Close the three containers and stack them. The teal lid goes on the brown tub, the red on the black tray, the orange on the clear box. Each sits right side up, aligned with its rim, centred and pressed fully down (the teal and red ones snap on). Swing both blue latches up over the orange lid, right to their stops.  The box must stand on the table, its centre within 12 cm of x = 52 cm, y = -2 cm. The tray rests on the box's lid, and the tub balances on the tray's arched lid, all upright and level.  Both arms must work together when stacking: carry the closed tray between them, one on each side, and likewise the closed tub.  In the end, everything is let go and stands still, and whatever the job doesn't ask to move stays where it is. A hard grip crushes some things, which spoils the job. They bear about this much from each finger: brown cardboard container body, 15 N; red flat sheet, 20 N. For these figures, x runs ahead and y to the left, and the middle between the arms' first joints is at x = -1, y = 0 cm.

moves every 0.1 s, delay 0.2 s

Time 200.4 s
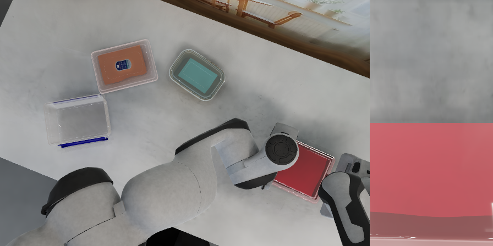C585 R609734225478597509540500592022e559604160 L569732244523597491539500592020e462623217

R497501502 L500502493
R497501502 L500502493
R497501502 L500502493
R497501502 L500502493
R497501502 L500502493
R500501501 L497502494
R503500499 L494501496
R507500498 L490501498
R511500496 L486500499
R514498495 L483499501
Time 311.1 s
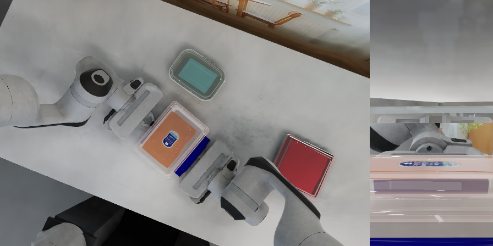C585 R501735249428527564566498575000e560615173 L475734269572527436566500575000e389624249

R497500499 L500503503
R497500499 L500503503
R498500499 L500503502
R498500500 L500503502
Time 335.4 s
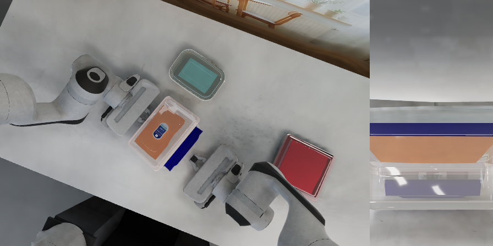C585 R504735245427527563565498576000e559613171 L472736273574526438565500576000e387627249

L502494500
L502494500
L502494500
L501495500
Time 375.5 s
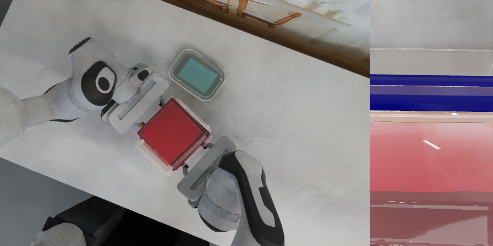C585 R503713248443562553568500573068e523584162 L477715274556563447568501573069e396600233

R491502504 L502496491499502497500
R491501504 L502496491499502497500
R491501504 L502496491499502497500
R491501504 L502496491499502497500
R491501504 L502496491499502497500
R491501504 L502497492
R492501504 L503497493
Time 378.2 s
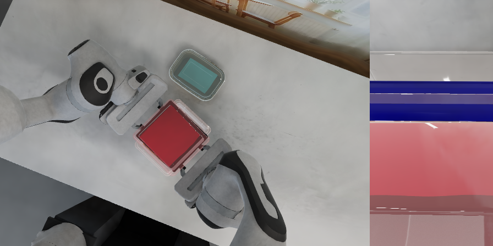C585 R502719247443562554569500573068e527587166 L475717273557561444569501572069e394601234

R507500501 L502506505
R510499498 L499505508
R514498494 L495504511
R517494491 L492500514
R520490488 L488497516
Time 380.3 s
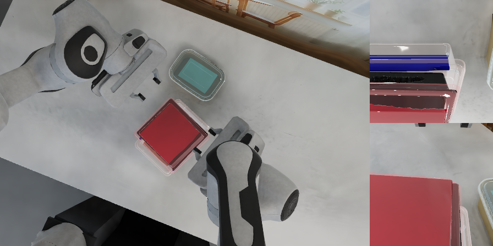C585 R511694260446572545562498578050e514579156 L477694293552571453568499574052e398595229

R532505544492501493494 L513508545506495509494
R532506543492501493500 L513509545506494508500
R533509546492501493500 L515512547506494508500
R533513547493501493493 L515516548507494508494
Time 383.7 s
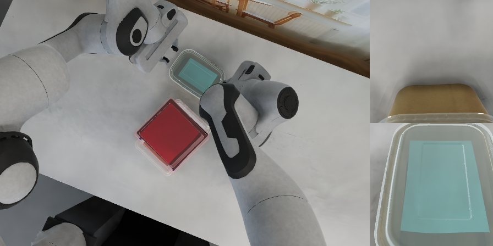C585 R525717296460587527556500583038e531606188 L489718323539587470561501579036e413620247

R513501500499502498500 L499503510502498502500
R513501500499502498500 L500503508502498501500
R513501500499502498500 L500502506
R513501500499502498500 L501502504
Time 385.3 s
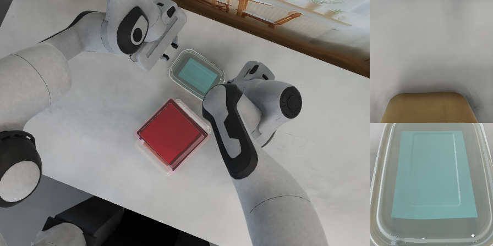C585 R528718296462588527557499582038e532607188 L489719325538588472559500581036e414622247

R501537500 L500536500
R500543501 L501542500
R499545503 L502543500
R495534508 L507532499
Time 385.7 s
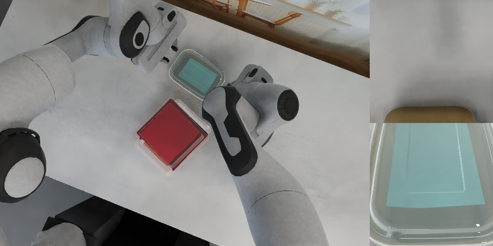C585 R529726295462589527559501580038e533610191 L488727325537589472558501581036e414625249

R490522512 L511520497
R488510514 L512508497
R487502514 L511501498
R488499512 L509498498
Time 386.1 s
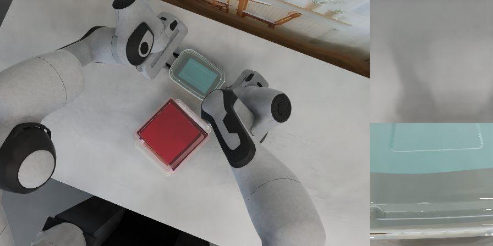C585 R528735296462588527560501580038e535616194 L490737323537588472558501581036e416630250

R489499511 L508498498
R492500508 L505498499
R493500507 L504498498
R493497507 L505495496
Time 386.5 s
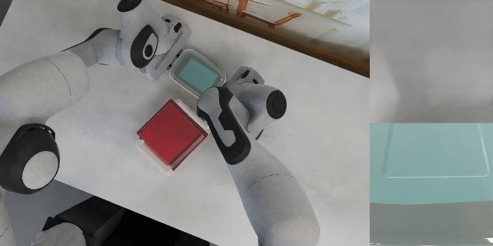C585 R526735298462588527559501581038e534618195 L492737323538589473558500581036e417630250

R492493507 L506492496
R492483507 L506481495
R492472506 L506471494
R491458505 L506457493
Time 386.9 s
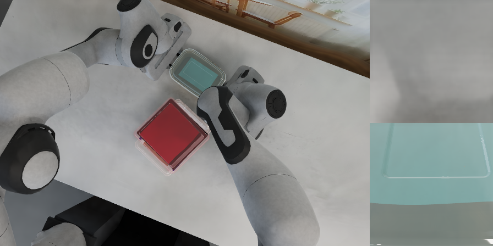C585 R526735298462588528558500581038e534617195 L492736323538589474558499581036e417630250

R491447502 L506446490
R490439499 L505440487497501500500
R489437495 L504438483496501500500
R487437490 L503439478495501499500
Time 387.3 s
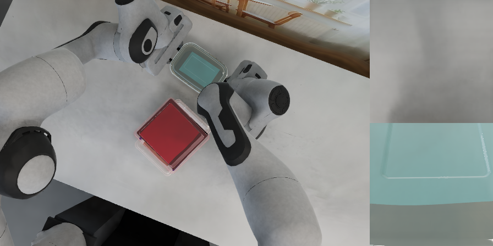C585 R526725302463588530559498581038e532613193 L493726326538590477558497581036e417625248

R486439485497500501500 L502441473495501499500
R483442478497500501500 L500444466494502499500
R481445472497500501500 L498446461494502499500
R477451463497501501500 L494452452494503499500
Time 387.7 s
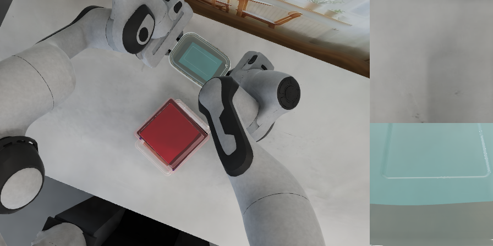C585 R526709302463588530559498580038e529604187 L493710327537590477558497581036e415616244

R474456455498502502500 L492457446494503499500
R471465448498502502500 L489466438494504499500
R469472443498503503500 L487474434495505498500
R473481454499502502500 L490483443495504498500
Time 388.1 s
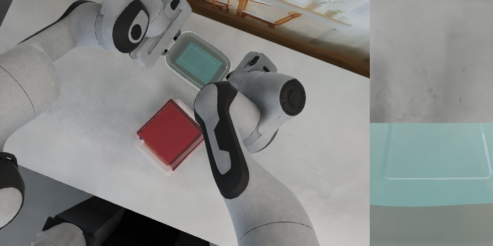C585 R523697294464589530560498580038e525595179 L490698320536590476559498581036e412607239

R472487453499502502500 L489489443496504498500
R472491452500503501500 L489492442497504498500
R476494461 L493495450498504498500
R475494457 L492495447498504498500
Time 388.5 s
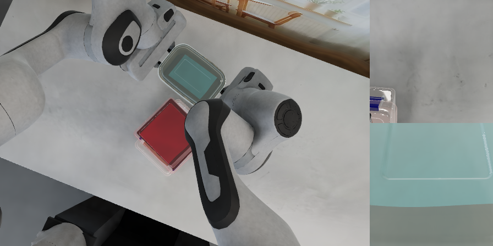C585 R519694284464589528562500578038e521588171 L487694311535590473561500579036e410599233

R474494454502502501500 L491496443498504498500
R478494462 L494496451498503497500
R476494459502502500500 L492496447499504498500
R475493456 L491497444499504498500
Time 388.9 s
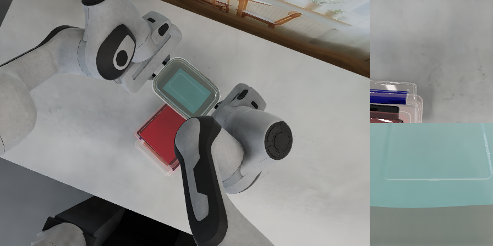C585 R514694273464589529565501576038e516583164 L483694301534589471564500577036e408593226

R473494452502502500500 L489498441499504498500
R473495452 L489499440498504498500
R477495460502501500500 L491499447499503499500
R479495465502501500500 L493501452
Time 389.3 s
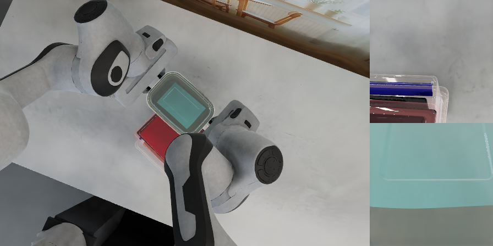C585 R510694263465589530567502574038e511580158 L479694291534589470566500575036e407588219

R482496470 L495502458499502499500
R483497474 L496503461
R484497477502500500500 L496503465
R485497481 L497503468
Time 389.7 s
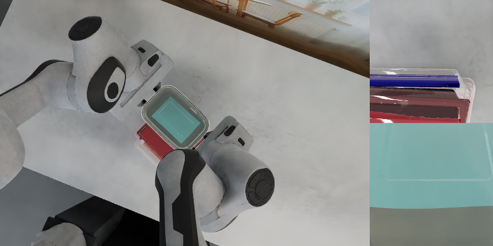C585 R507695255465589530568502573038e506578152 L477694285533589470568500574036e407585214

R486498484503500500500 L497504472499502498500
R487499486 L498505474
R487500487 L498506475
R488501487 L498507476
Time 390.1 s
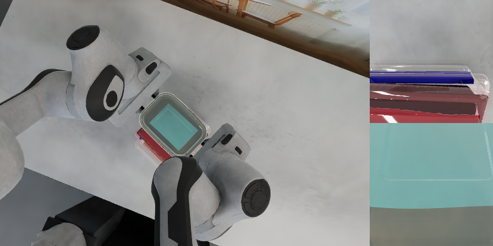C585 R505696251466589531569502572038e504577150 L476695280533589469568500573036e408583211

R489500488 L498506477
R490498491 L499504479
R491497493 L500502481
R491496494 L500500482
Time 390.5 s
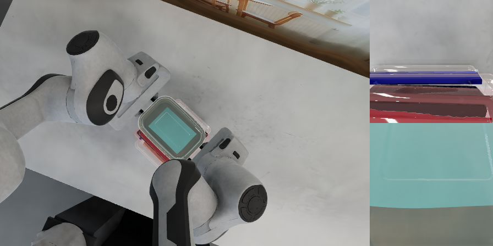C585 R505697249466589531569502572038e504577149 L475697279533589469569500573036e408583210

R491495494 L500500483
R491495495 L500500484
R491494496 L501500485
R491494496 L501501486
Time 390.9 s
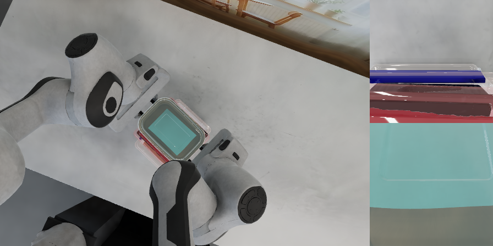C585 R505697248466589531569501573038e503577149 L475696278534589469569499573036e408582209

R491494497 L501501486
R491494497 L501501487
R491493498 L501501489
R491493499 L501501489
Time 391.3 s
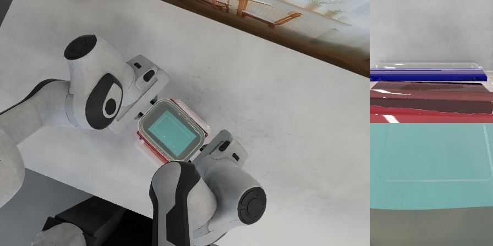C585 R505698248466589530569501573038e503577149 L475696277534589469568499573036e408582209

R491493499 L501501489
R491493499 L501501489
R491493499 L501502489
R491493499 L501502489
R491493499 L501502490
R491493499 L501502490
R491493499 L501502490
R491493499 L501502490
R491493499 L501502490
R490495496503501500500 L500506488
R489497494503501500500 L500510487498503499500
R489497493503501500500 L499512487498503499500
R489498494503501500500 L500513487498503499500
R490499496504501500500 L501514489498503499500
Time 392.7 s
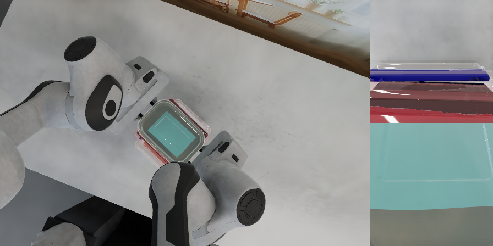C585 R504699246466589531569501572038e503577149 L474697276534589469569499572036e408582208

R491499497504501501500 L501514490498502498500
R492500498504500501500 L502515491498502498500
R493502499 L503516492498502498500
R494502500 L503514492498502499500
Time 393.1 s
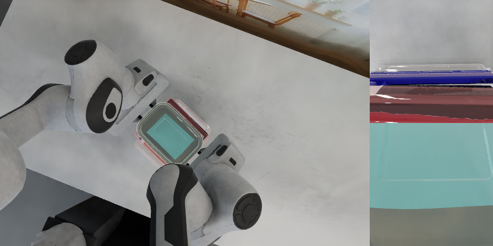C585 R503700245466589532570501572038e503577149 L474699275533589469570499572036e408582209

R494501501 L503511493498501499500
R494500501 L503509493
R494499501 L503507494
R494498501 L503507494
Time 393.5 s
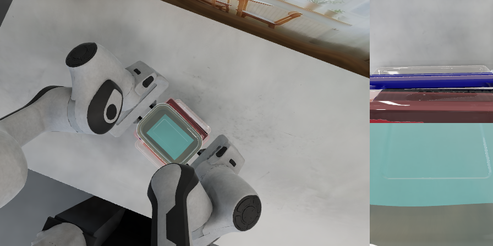C585 R503701245466588532570500572038e503577149 L474701275534589469570499572036e408583210

R494498501 L503506494
R494498501 L503506494
R494499501 L503506493498502499500
R494499501 L503506493498502499500
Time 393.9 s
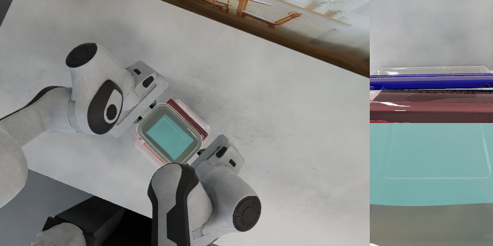C585 R503701245466588533570500572038e503577149 L474701275534589469569498572036e408583210

R494499501 L503507493498502499500
R494499501 L503507493497502499500
R494499501 L503507493497502499500
R494499501 L503507493497502499500
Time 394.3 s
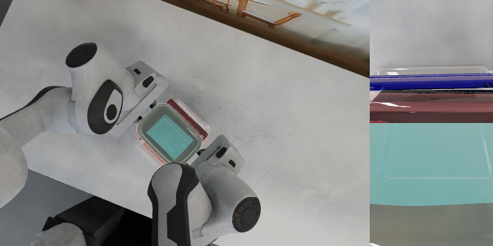C585 R503701245466588533570499572038e503577149 L474701275534589469570498572036e408583210

R494499501 L503506493497502499500
R494498501 L503506493497501499500
R494498501 L503506493497501499500
R495500501 L504508493497501499500
R495501502 L504509494497501499500
R496502503 L504510494497501499500
R496503503 L505511495497502499500
R496502503 L505510495
R496501503 L505509495
R499500501 L501507498
R502499498 L498506502
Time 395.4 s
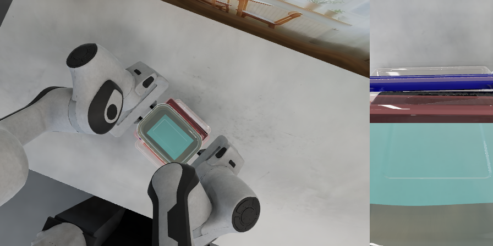C585 R503702245467588533570499572038e503577150 L474702275534589469570498572036e407583211

R505498495 L495505505
R508496492 L492503508
R510492490 L490499510
R512488488 L488495511
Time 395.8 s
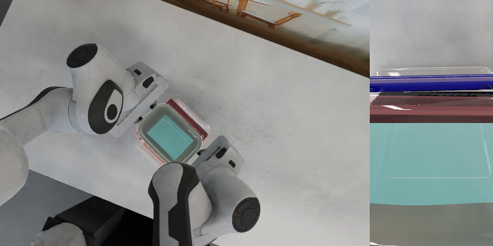C585 R503702245466588534570499572038e503577150 L474702275534589469570498572036e407583211

R511489488 L489495512
R509492487 L489496511
R509490487 L490491511
R509487486 L491486511499501501500
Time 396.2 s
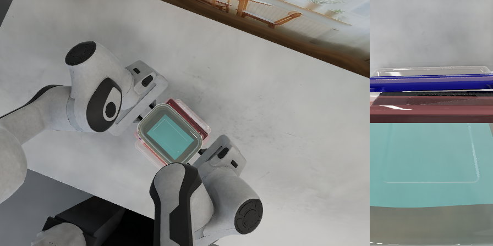C585 R504699246467587535570498572038e502576148 L473701275535588468570498571036e407583211

R511479487497499500500 L491475512
R512471488497499500500 L491465513
R512465487497500500500 L490458512
R512461487 L490455511499499502500
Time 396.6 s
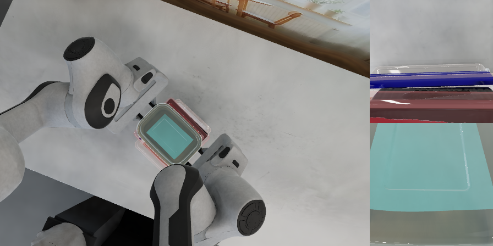C585 R505695246466587535569498573038e500576144 L473697277535588467571498571036e407582209

R516459480499500502500 L484454514498498500500
R521459474500500503500 L479455518496497498500
R522470472500501503500 L478467518495497497500
R521483471 L478480517495498497500
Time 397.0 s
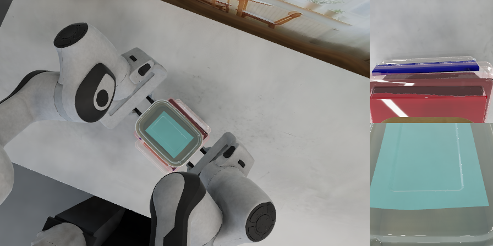C585 R507684246464586536568498573038e496575136 L472685279534588467571499570036e408580204

R517495472498500502500 L482490515496499497500
R514502473498499502500 L485496512496500497500
R512504476 L488498511496500497500
R511504479 L490498510496500497500
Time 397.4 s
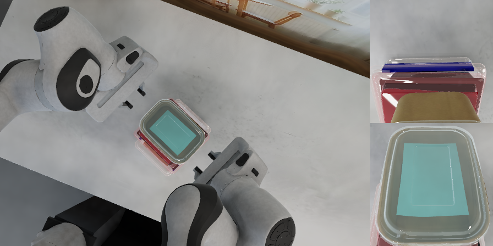C585 R511679243463585538569498572038e493575130 L468681282536587466570499571036e407580203

R508502481 L492498510497500497500
R507501483 L493498509497500497500
R506501484 L493498509498500498500
R506501484 L493499509498500498500
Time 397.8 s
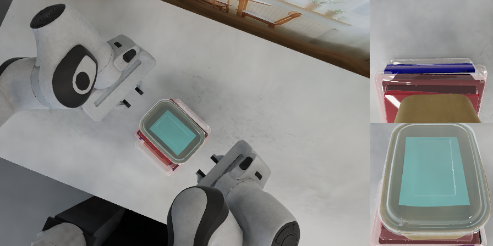C585 R512679241462585538569499572038e493575130 L467681283536586465570500571036e407580203

R506501484 L493499509498500498500
R506501484 L493499508498500498500
R506501484 L493499508498500498500
R506501485 L493499508498500498500
R505500489 L493499508498500498500
R502500494 L493499508498500498500
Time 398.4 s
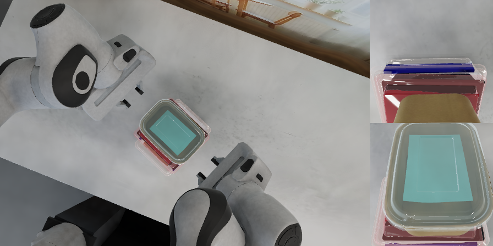C585 R513679239461585537569500573038e492575129 L467681283536586465570500571036e406580204

R500500497 L494499508498500498500
L496499506
L498500504
hold
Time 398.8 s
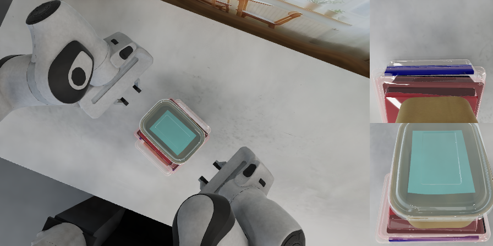C585 R513679238461585537569500572038e491575127 L465680285538585464570499572036e406580204

hold
hold
hold
hold
